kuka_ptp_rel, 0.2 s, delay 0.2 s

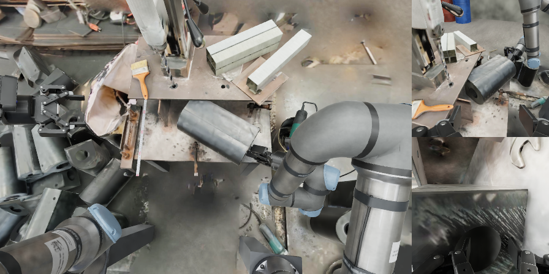R joints -90 -155 -133 57 149 45, 431 -216 59, 33 85 -40, -17 -36 -92, 56. L joints -42 -83 -121 -107 41 -222, 429 282 366, 27 -82 -50, -95 -31 0, 82. Camera 213 -112 893, 30 8 -95, 10 -99 -5

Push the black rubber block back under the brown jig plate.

R: PTP_REL {A1 -0.18, A2 -0.02, A3 -0.05, A4 -0.08, A5 0.08, A6 -0.06}
R: GRIP(56.8)
L: GRIP(82.2)
